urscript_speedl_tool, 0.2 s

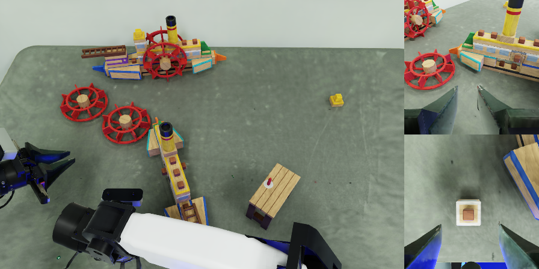R -126 638 187, 0 97 26, 100 1 0, 56. L -278 560 341, 71 40 59, 64 0 -77, 19. Camera 708, 0 81 58, 100 0 0

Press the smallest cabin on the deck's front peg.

speedl(in_tool([0.003, -0.002, 0.069, 0.00, 0.00, 0.00]), a=5) # right
rq_move(88) # right
speedl(in_tool([0.000, 0.000, 0.000, 0.00, 0.00, 0.00]), a=5) # left
rq_move(199) # left
